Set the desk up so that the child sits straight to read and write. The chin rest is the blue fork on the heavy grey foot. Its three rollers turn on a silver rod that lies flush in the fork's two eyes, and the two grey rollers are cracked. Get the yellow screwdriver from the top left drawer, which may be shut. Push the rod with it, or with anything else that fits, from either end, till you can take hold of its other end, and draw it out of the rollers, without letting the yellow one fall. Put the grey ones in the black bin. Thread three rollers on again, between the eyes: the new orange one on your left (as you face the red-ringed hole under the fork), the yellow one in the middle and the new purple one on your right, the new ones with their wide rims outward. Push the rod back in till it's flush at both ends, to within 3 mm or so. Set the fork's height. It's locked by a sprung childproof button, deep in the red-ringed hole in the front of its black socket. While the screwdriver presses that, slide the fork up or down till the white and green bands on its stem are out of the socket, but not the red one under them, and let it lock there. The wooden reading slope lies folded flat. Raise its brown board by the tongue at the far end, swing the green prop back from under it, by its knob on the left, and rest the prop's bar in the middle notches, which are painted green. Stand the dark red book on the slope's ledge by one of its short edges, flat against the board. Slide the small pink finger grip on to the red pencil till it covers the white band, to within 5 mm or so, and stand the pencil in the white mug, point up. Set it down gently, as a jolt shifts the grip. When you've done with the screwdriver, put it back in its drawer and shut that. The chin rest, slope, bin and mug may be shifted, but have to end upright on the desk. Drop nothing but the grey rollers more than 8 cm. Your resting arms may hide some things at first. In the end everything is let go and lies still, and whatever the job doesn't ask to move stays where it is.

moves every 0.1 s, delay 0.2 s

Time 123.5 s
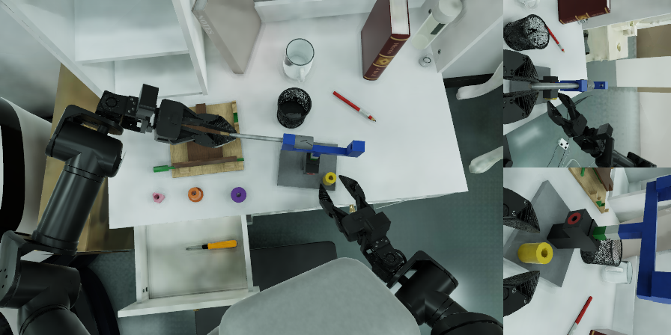C579 R554742287463541583591500541052e627668179 L492697306593534490489500401009e412668229

R492463496493506510500
R486467505492507513500e498497492
R485470510493508514500e493505492
R488473511493509514500
R489477510493508514500
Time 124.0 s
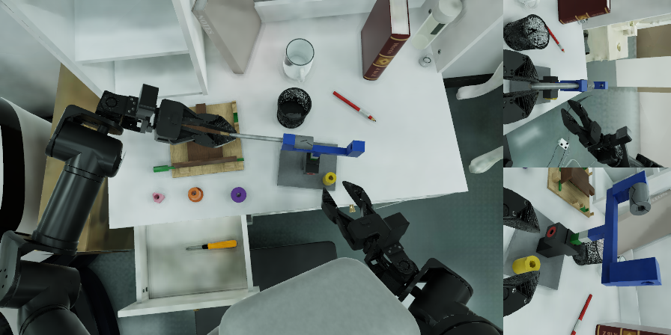C579 R551727285464547581593523528052e631661176 L492697306593534490489500401009e412668229

R490477511493507515500
R492481509493507515500
R494482509494508515500e488510494
R494484507493508515500e487510493
R494484508493508515500
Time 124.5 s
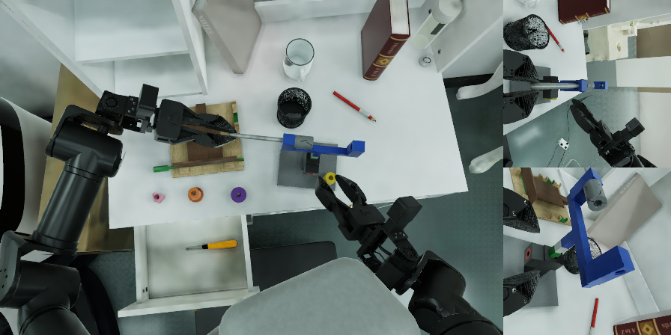C579 R545718288462549578586550510052e627665174 L492697306593534490489500401009e412668229

R495484508494507515500
R495484506494507515500
R496485506493508515500
R496484505493507515500
R496484505494507515500
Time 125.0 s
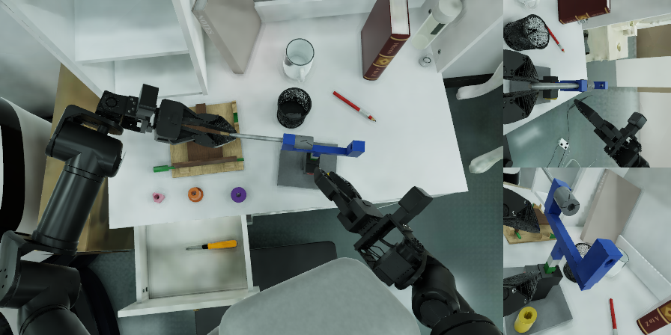C579 R542712290459550577570571492052e622669172 L492697306593534490489500401009e412668229

R497484505494507515500e485509494
R496484504493507515500
R498482504493508515500
R497482503493508515500
R497482502493507515500
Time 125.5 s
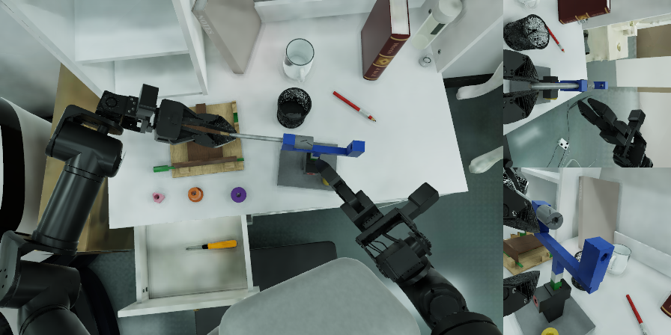C579 R539704291455548575543585471052e615673169 L492697306593534490489500401009e412668229

R496481502493507515500
R497481502493507515500
R496480502493507516500
R497480501493507515500
R493486506494507514500
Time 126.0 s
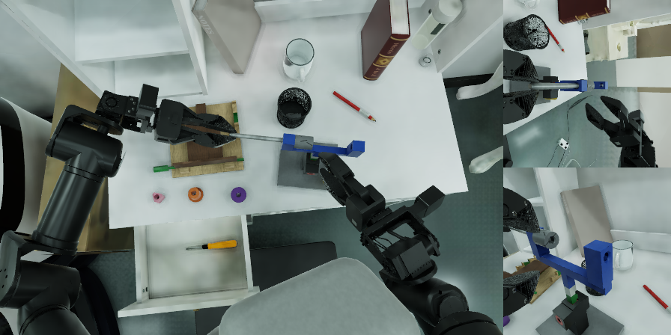C579 R538695292452547574513587453052e607677167 L492697306593534490489500401009e412668229

R489492511494506514500
R487502514497503508500
R489507516
R491509513e505509519
R494506509e510505516
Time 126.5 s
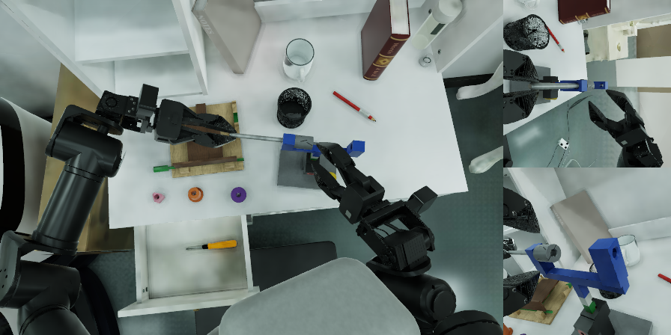C579 R534693296450545575495584446052e598683169 L492697306593534490489500401009e412668229

R493504507
R494503508
R495503507
R496503505e506502510
R497502505e508501510
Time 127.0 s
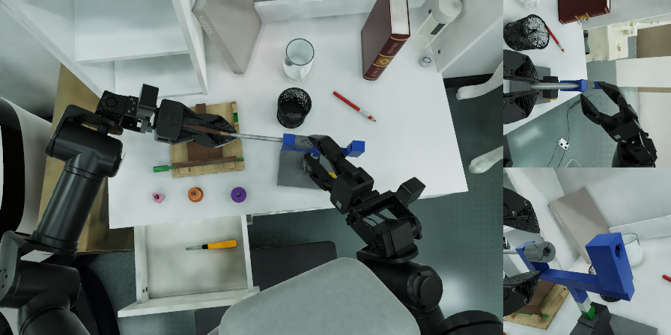C579 R531696301450544575495584446052e599686175 L492697306593534490489500401009e412668229

R496501504
R496501504
R497502504
R498501503
Re505500505
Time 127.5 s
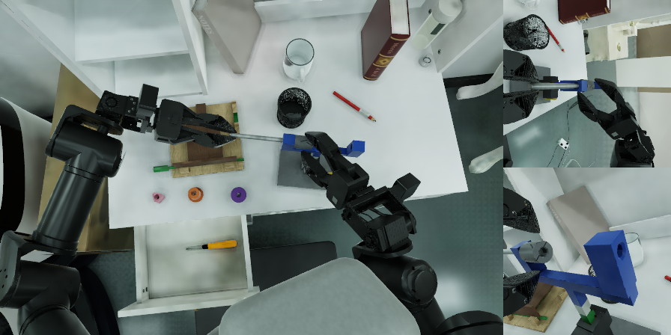C579 R529698303450545575495584446052e600687179 L492697306593534490489500401009e412668229

Re506499504
hold
hold
hold
hold
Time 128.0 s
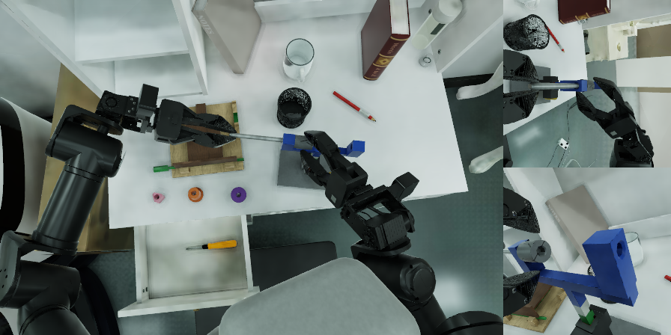C579 R529698303451545575495584446052e601687180 L492697306593534490489500401009e412668229

hold
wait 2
R500500500500500500460
R500500500500500500460
R500500500500500500460
R500500500500500500472
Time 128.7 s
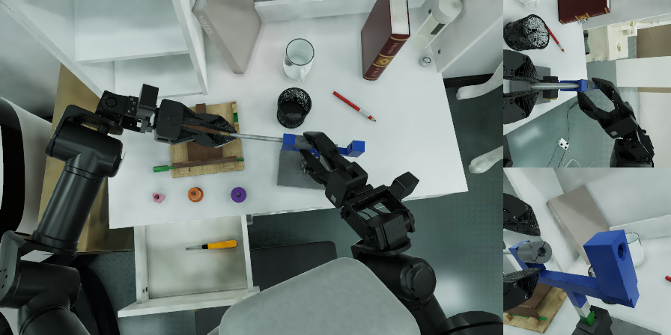C579 R529698303450544575495584446030e601687180 L492697306593534490489500401009e412668229

R500500500500500500472 L496500500
R500500500500500500472 L493500501
L492500501
L493500501
L493500501
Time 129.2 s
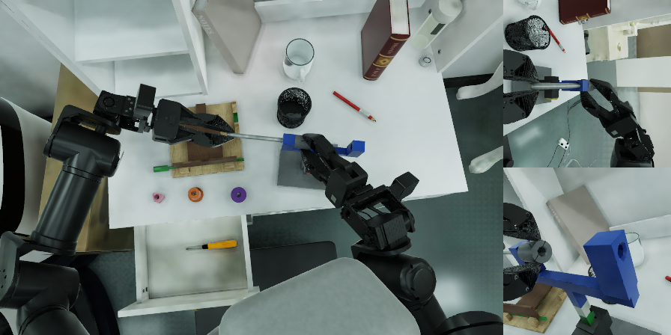C579 R529698303450545575495584446030e601687180 L491698306593534490489500401009e411668229

L493500501
Re505499502 L494500501
Re505499503 L495500501
L495500501
L495500501
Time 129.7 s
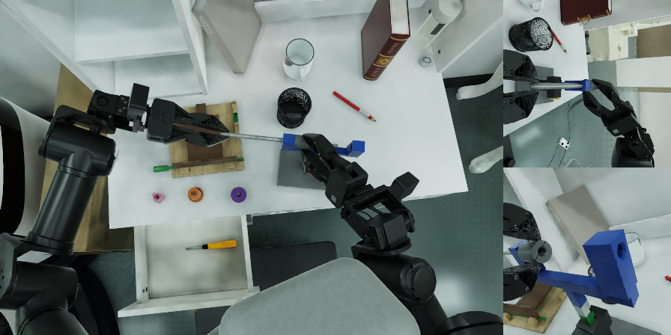C579 R529698304450545575495584446030e602687181 L488698307593534490489500401009e411668229

L495500501
L495500501
L496500500
L496500500
L495500501
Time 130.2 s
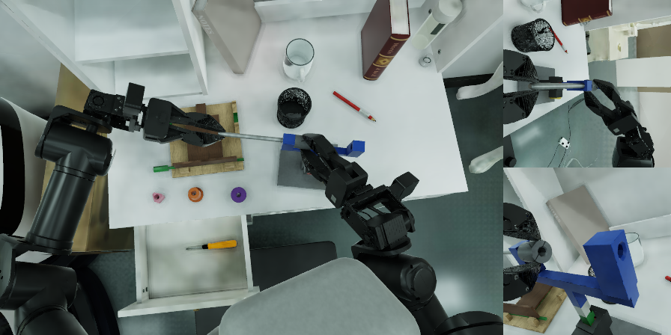C579 R529698303450545575495584446030e602687181 L486698307593534490489500401009e410667229

L495500501
L496500501
L496500501
L495500501
L497500500
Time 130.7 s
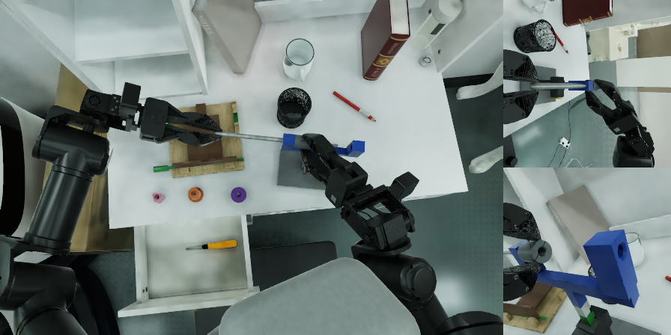C579 R529698303450545575495584446030e602687181 L484698307593534490489500401009e410667229

hold
hold
hold
R499489494
R499478488
R498472489499499500490
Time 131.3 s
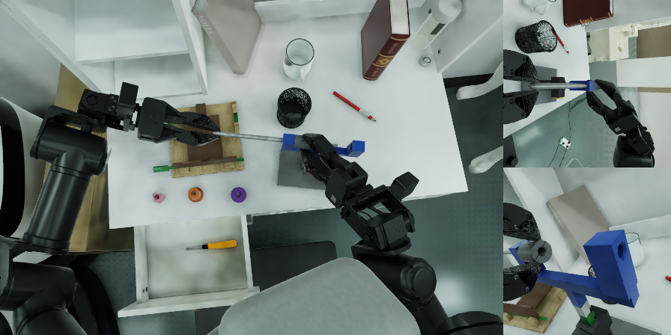C579 R529697303450545575495584446030e602687181 L483698307593534490489500401009e410667229

R498472492498498500490
R501476511497496500490
R503484526495494499490
R508487537495494498490
R508489538495494499490
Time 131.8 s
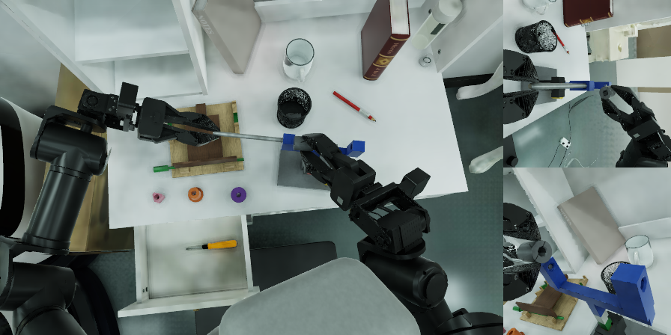C579 R528686303445551567499580439030e602689191 L483698307593534490489500401009e410667229

R509496538494494499490
R508502536493493500490
R508509534493493501490
R508515532493494501490
R507522527493495501490
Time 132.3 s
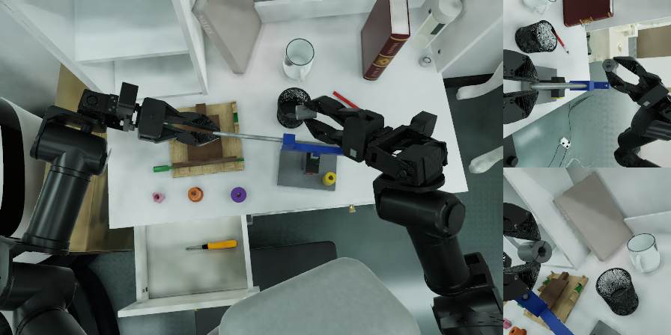C579 R529686318437558552508572431030e604690215 L483698307593534490489500401009e410667229

R506525523494495501490
R505529518493496501490e509490518
R504531516493496500490e507491517
R503533512494497499490
R502532511494498499490
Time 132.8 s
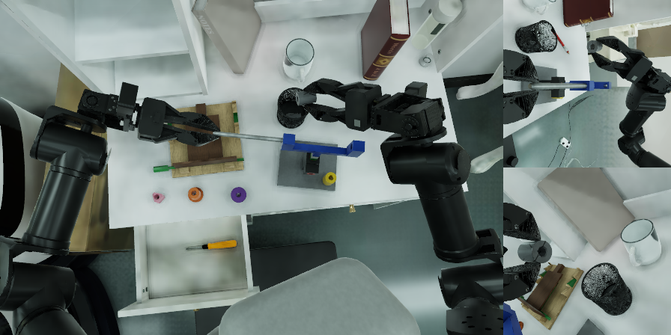C579 R531699330431562537515562423030e606686228 L483698307593534490489500401009e410667229

R500533508493498497490
R499533508494499497490
R498519504497499498490
R499517505497499498490
R498519507497499498490
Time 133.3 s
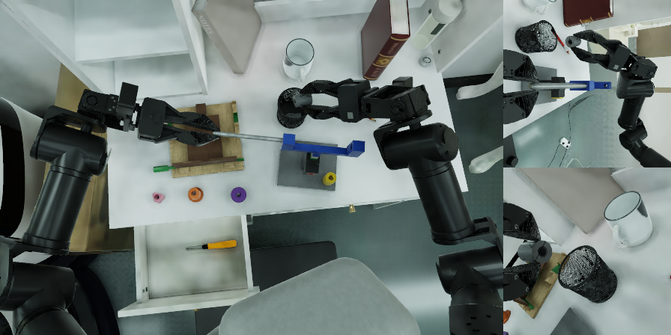C579 R531714334433568529519554418030e604684234 L483698307593534490489500401009e410667229

R498521506497500498490
R498511503
R498508504
R498509506
R498510505
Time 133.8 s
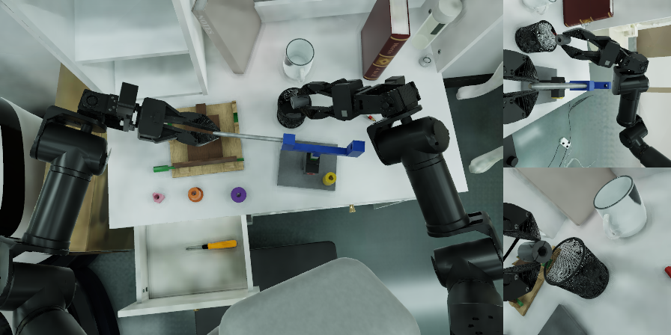C579 R530721336434570526521551417030e602683238 L483698307593534490489500401009e410667229

R498507505
R498506504
R498505503
R498505503
R498505503
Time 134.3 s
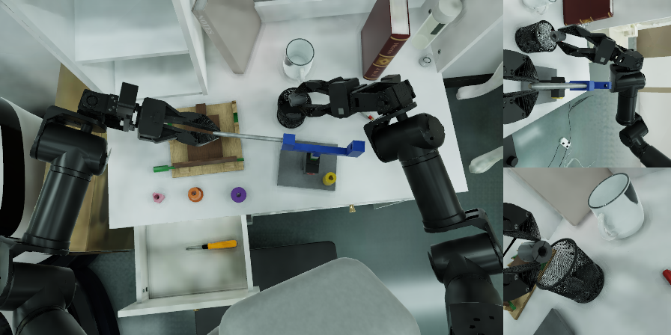C579 R529725339434570526521551417030e601683240 L483698307593534490489500401009e410667229

R499505503
R499504501
hold
hold
hold
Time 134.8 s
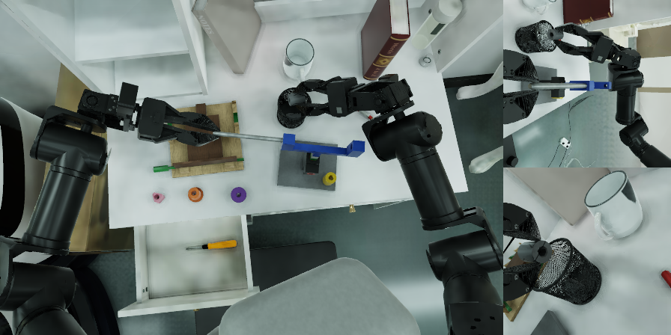C579 R529726340434571526521551417030e600683241 L483698307593534490489500401009e410667229

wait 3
R500500500499500500528
R500500500499500500528
R500499501500500500524
R500500500500500500510
hold
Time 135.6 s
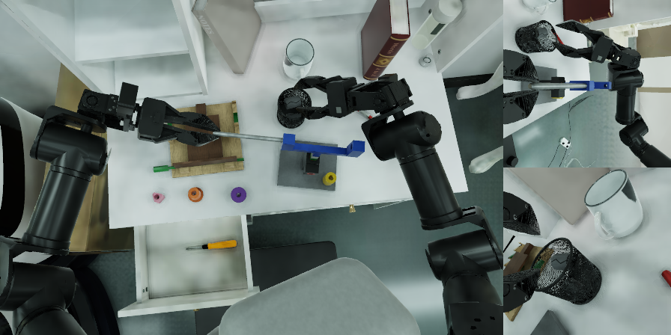C579 R529726340434571526521550416054e600683241 L483698307593534490489500401009e410667229

hold
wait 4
R493477498503497500500
R486455496506493499500
R477447494511489499500
R473451493514487499500
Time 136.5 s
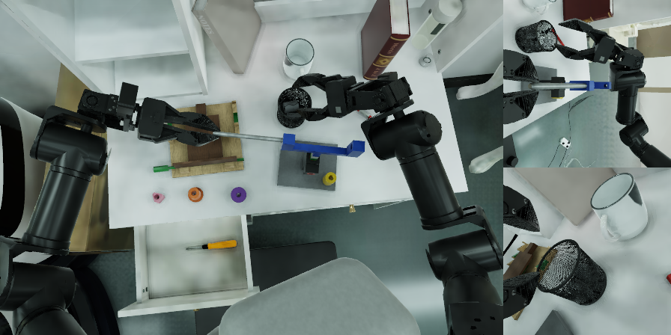C579 R527721338434571525524552418056e600682241 L483698307593534490489500401009e410667229

R471457488514487499500
R472458487515488498500
R474463484515489497500
R476467483515491496500
R479473482514492495500
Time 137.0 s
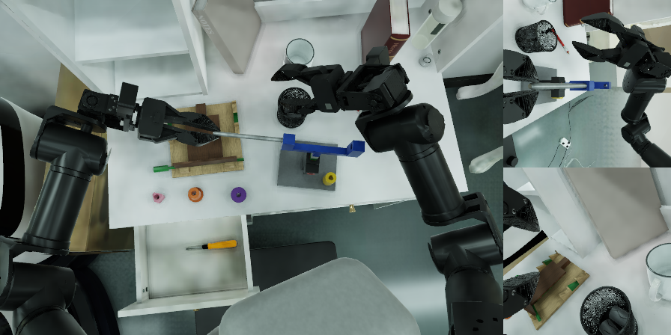C579 R513698333429565527541569440056e600681244 L483698307593534490489500401009e410667229

R480475480514493495500
R482479479514494495500
R481482476514493495500e506498498
R481486474515493493500e507498498
R482488472516494492500
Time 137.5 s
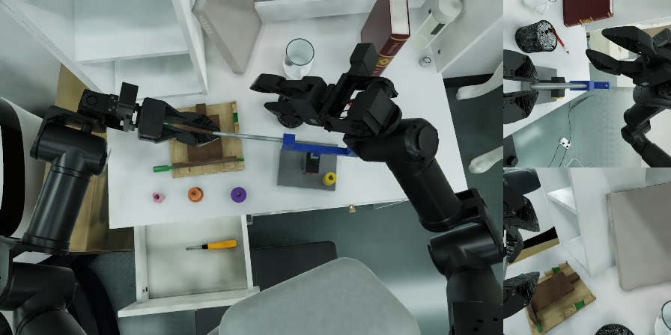C579 R501684322431563535554578469056e600681244 L483698307593534490489500401009e410667229

R481492470516493491500
R482498469515493491500
R483503470515492491500
R484508470515492490500
R485514471514492490500
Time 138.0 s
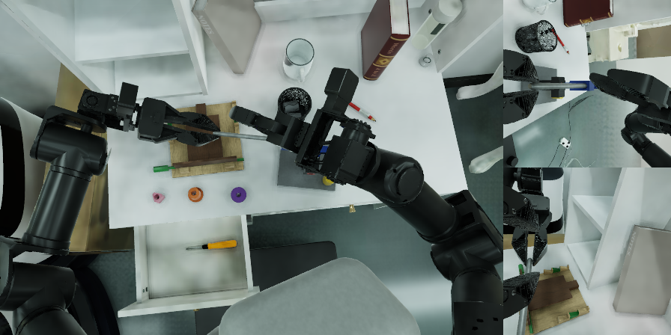C579 R493680309435561546567574496056e602681242 L483698307593534490489500401009e410667229

R484518471513491490500
R486523474513491490500
R487524475512490490500
R488528476511490490500
R489528479511490491500
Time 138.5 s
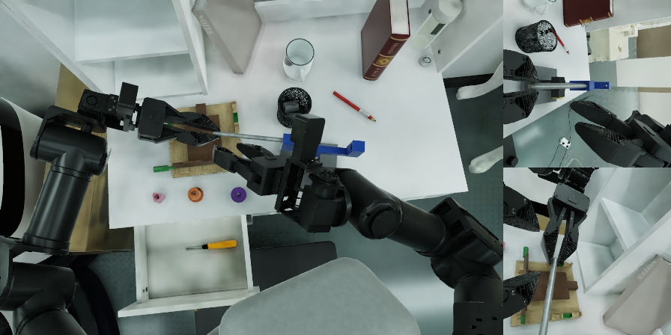C579 R486688296438559552577558526056e602683239 L483698307593534490489500401009e410667229

R490531480510490491500
R491532483510490491500
R491533484509490492500
R492534485509490492500
R493534486509489492500
